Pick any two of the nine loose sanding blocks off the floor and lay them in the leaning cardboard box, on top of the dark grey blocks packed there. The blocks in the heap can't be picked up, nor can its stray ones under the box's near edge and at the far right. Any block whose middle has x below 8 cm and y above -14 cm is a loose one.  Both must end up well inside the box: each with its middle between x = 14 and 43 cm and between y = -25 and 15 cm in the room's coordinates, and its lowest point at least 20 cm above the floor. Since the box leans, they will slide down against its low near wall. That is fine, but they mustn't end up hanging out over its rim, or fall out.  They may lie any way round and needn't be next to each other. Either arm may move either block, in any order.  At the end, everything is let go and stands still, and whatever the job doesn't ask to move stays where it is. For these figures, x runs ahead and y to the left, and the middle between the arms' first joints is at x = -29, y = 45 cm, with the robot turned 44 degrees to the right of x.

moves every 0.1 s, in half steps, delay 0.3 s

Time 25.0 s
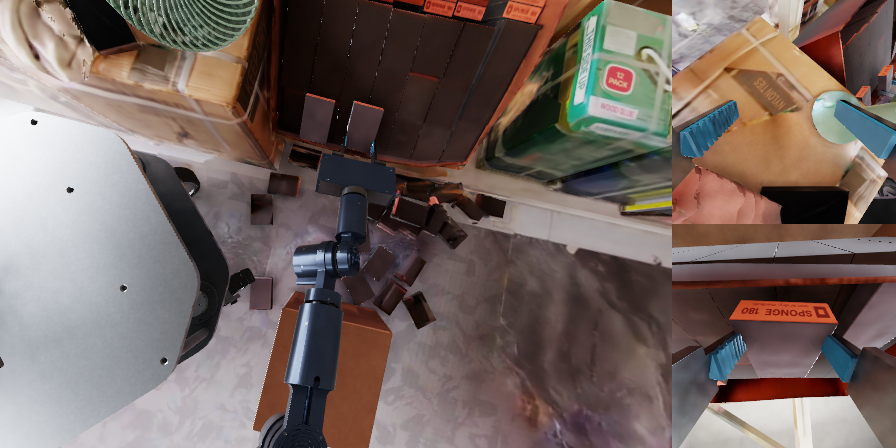C584 R520644317512543589402492516062e492584185 L428574386551581530552499414092e328482374

R500508507
R500506507
R499504506
R500504504
R500504504
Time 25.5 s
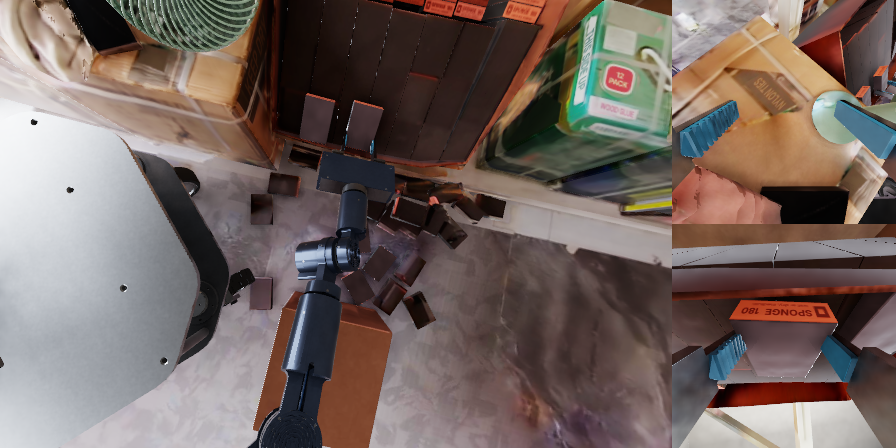C584 R521646319512543589402492516062e490584189 L428574386551581530552499414092e328482374

R500504504
R500504504
R501504503
R501504503
R501504503
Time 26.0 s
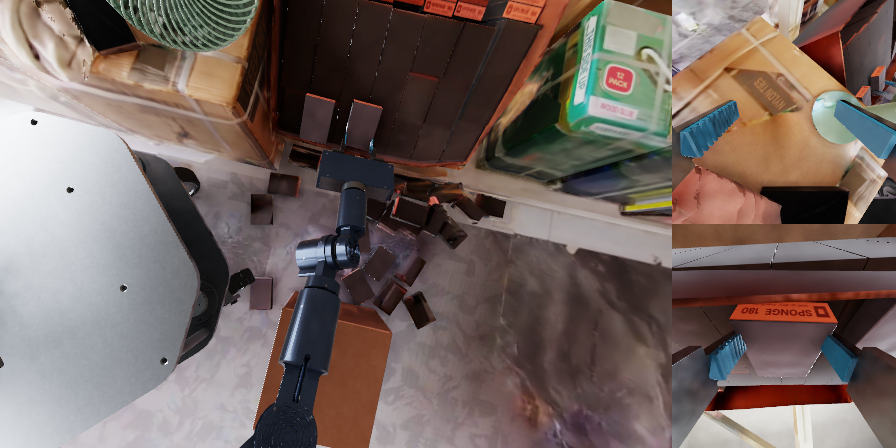C584 R521647320512543589402492516062e489583191 L428574386551581530552499414092e328482374

R500502504
R500502504
R501504503
R501504503
R501504503
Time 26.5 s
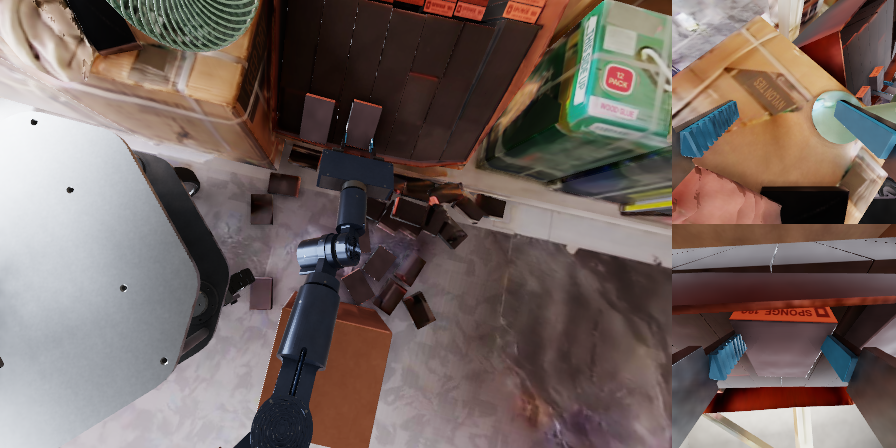C584 R521648320512543589402492516062e487583193 L428574386551581530552499414092e328482374

R501504503e491510504
R500502504e490510501
R496502502
R497500501
hold
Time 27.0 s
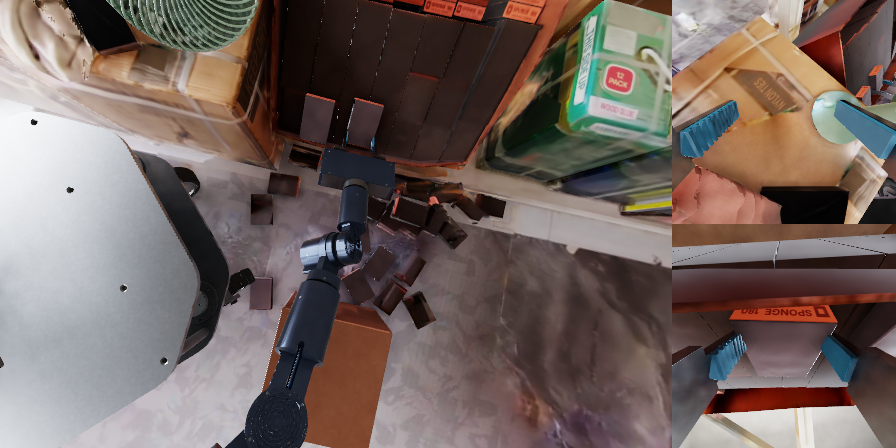C584 R521649321512543589402493517062e486584195 L428574386551581530552499414092e328482374

hold
hold
hold
R500500500500500500521
R501498498500500500521
R501488491500500500516
